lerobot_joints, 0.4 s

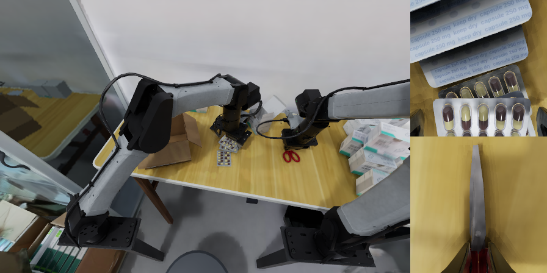R joints 3 94 51 -33 -1 -2, 313 -291 15, 23 3 -97, 9 -100 -1, 15. L joints -49 143 127 -69 -2 -15, 333 -68 24, 8 -5 -100, -55 -83 0, 92. Camera -86 -9 531, 65 6 -76, 6 -100 -3
{"right_j1.pos": 3.1, "right_j2.pos": 94.4, "right_j3.pos": 50.5, "right_j4.pos": -32.9, "right_j5.pos": -0.8, "right_j6.pos": -1.6, "right_grip.pos": 15, "left_j1.pos": -49.2, "left_j2.pos": 142.6, "left_j3.pos": 126.6, "left_j4.pos": -68.9, "left_j5.pos": -1.6, "left_j6.pos": -15.4, "left_grip.pos": 93}

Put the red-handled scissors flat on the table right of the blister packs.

{"right_j1.pos": 4.1, "right_j2.pos": 89.5, "right_j3.pos": 51.0, "right_j4.pos": -38.5, "right_j5.pos": -1.5, "right_j6.pos": -0.5, "right_grip.pos": 0, "left_j1.pos": -49.2, "left_j2.pos": 142.6, "left_j3.pos": 126.7, "left_j4.pos": -69.0, "left_j5.pos": -1.7, "left_j6.pos": -15.4, "left_grip.pos": 93}
